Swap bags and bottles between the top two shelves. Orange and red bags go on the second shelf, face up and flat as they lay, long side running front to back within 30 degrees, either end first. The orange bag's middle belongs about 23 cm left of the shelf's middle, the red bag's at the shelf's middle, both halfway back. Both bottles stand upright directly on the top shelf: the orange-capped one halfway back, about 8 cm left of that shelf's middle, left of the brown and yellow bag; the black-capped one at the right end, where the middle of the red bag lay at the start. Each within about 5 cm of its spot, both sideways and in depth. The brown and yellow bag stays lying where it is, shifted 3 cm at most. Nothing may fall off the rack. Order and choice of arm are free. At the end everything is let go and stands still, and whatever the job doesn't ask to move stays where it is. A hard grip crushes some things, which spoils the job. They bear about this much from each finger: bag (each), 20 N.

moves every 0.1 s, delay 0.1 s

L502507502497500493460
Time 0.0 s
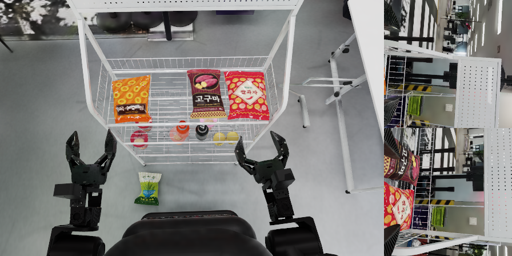C571 R550683314483513598599499517097e568660166 L425671312495498600600493505097e425660163

L505514504494500487460
L509520506490499480460e488502507
L510525508488498474460e484503511
L513528509487498473471
L512529509486496472481
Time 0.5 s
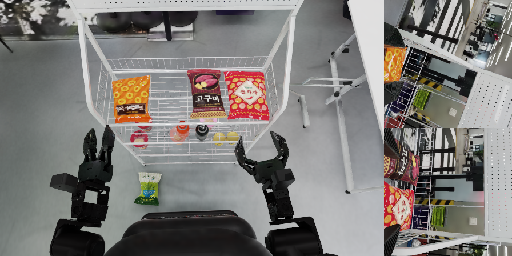C571 R550683314483513598599499517097e568660166 L429683315495518598589456513039e424662166

L511528509487493472492e503512516
L510527509487491473500e499512519
L512532509486491473500
L511531509486490473500
L510531509486487474500e515514523
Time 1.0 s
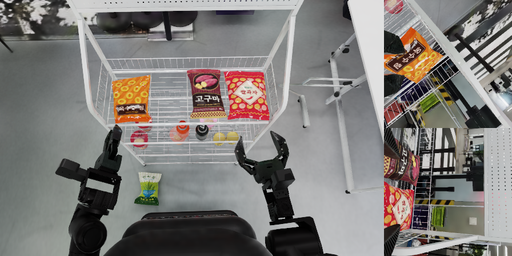C571 R550683314483513598599499517097e568660166 L434699319496543590552424539032e429669175

L509530510486485475500e512513525
L512531509486486476500
L511530509487485477500
L508524507489486482500
L506519506491488486500e505506520
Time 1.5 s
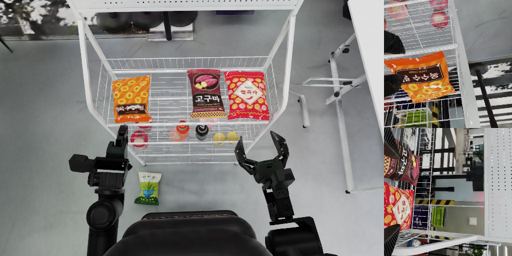C571 R550683314483513598599499517097e568660166 L439714323496564577505423564032e439675186

L504510504496494493500e493503512
L502503502
hold
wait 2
L500508508
L501515516
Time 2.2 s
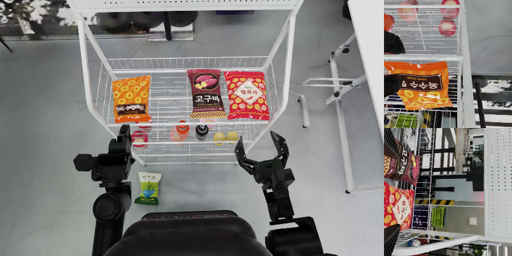C571 R550683314483513598599499517097e568660166 L439718325496566575497425566032e438676191

L501516520e485504522
L502513519e480503523
L501508518
L502504518
L500501522e486500525
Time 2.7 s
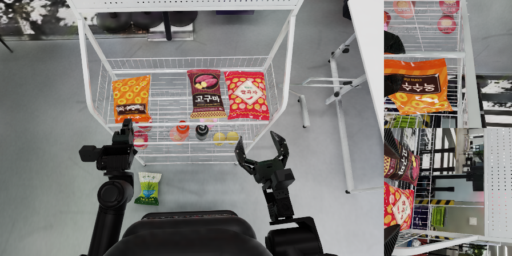C571 R550683314483513598599499517097e568660166 L439723334496567574497425567032e434677200

L500501524e482499528
L500500525
L501501524
L501501508e488498512
L502501491e482497497
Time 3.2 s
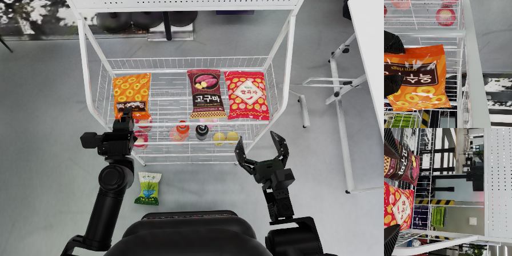C571 R550683314483513598599499517097e568660166 L439723344496566575496425566032e429677210

L502501484
L503501484
L501503491
L500506497e489497501
L500505508e489497513
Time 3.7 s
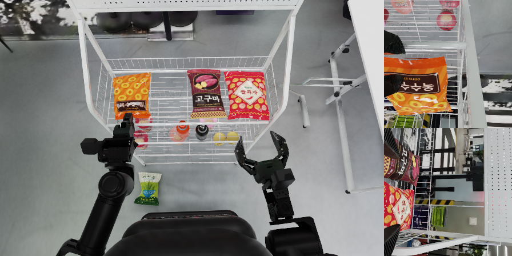C571 R550683314483513598599499517097e568660166 L439724339496567575496425566031e425676208

L500502517
L500501522
L500500523
L501499521502500500500
L501498519503500500500e497497516
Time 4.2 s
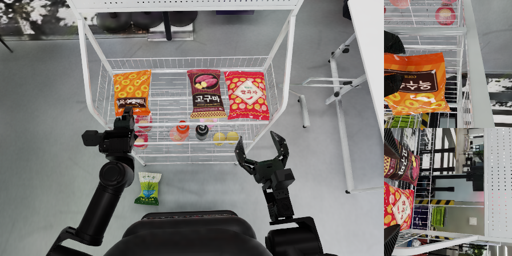C571 R550683314483513598599499517097e568660166 L438725349496566575497424565031e423676215

L502495512510501500500e494498501
L500489509519501500500
L501491503521500500494
L500492502522500500494
L501493501519500500488
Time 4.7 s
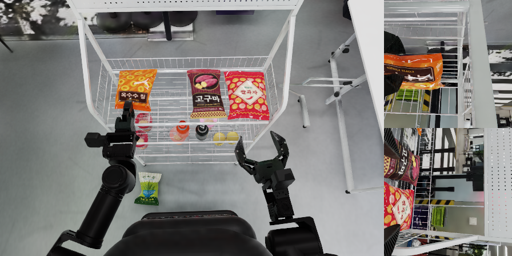C571 R550683314483513598599499517097e568660166 L439719354496538593498407537028e422676214

L499497499514500500488
L500498500508500500488e497499501
L499502499501499500489e495499503
L501500501500500500491
L502499501500501500493
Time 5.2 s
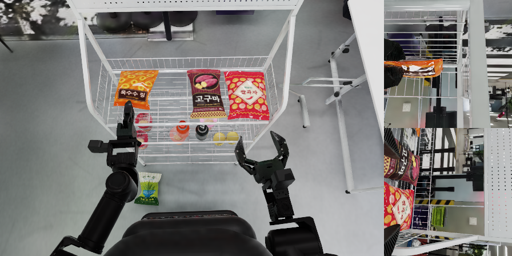C571 R550683314483513598599499517097e568660166 L438718354495526596499403526011e423676212

hold
hold
hold
hold
L500490498503500500500
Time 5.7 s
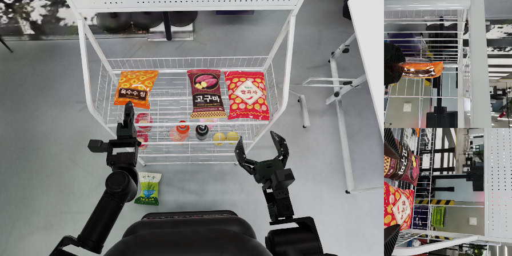C571 R550683314483513598599499517097e568660166 L438718354495526596499403526005e422676211

L500480495505500500500
L499475487506500500500
L499472481506501500500
L499471475506502500500
L499468472507502500500
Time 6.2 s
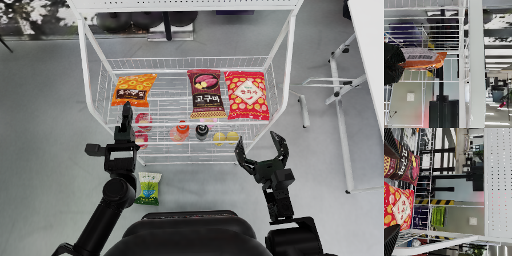C571 R550683314483513598599499517097e568660166 L439708348497518598500402518005e420675205

L499473475506502499500
L500479480505502499500
L499488490
L500496496
hold
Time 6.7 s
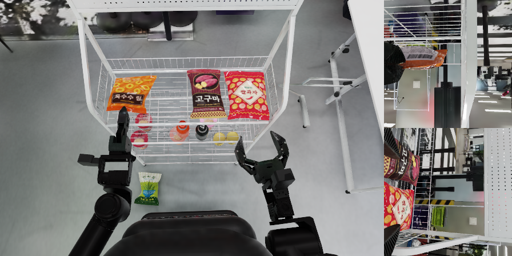C571 R550683314483513598599499517097e568660166 L440698339500510599500401510005e415672193

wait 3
L499498485499499500500
L498498471498499500500
L499499452496499500500
L498497441495499500500
L500498434494499500500
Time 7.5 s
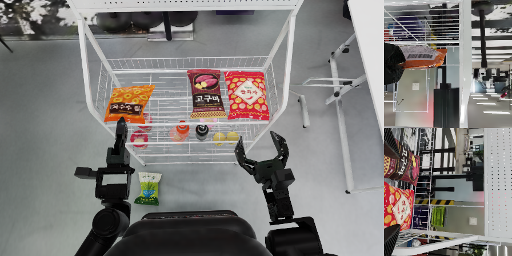C571 R550683314483513598599499517097e568660166 L440697322498514599500401514005e413666181

L499497433495499500500
L499504432495499499500e498463447
L500512433494499499500e502461451
L499534447494499499500
L499550461496499500500
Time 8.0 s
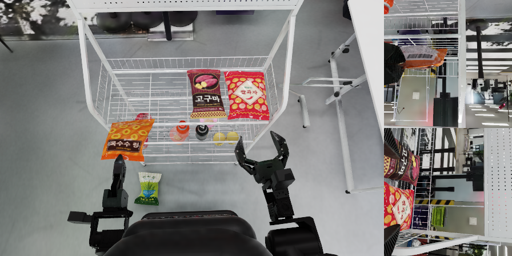C571 R550683314483513598599499517097e568660166 L440701291497522598499402522005e413653160

L499566479497500501500
L500572490
L499570503498500501500
L501570508
L501561526
